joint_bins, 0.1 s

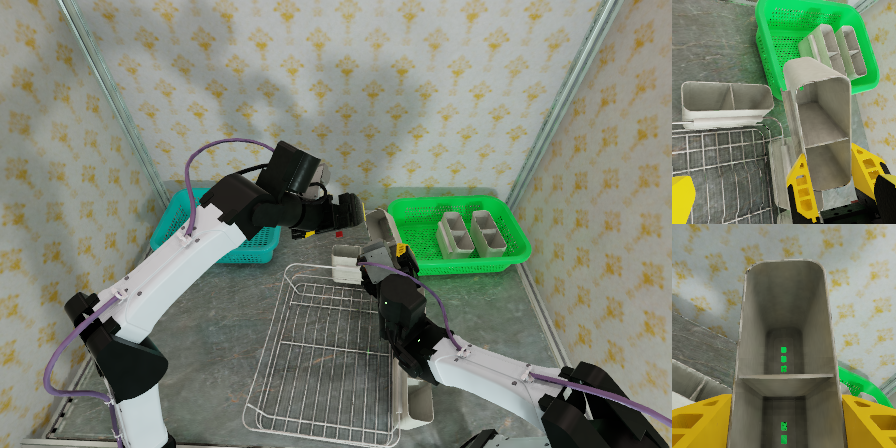R joints 41 77 36 36 42 -28, 360 -137 249, 100 -1 -6, 2 -86 51, 51. L joints -36 108 122 -57 6 -40, 370 -27 335, 50 -55 -67, -20 -83 53, 90. Camera -100 -41 810, 70 2 -72, 3 -100 0

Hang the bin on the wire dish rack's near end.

130 131 128 131 130 126 29 127 129 128 128 128 127 249
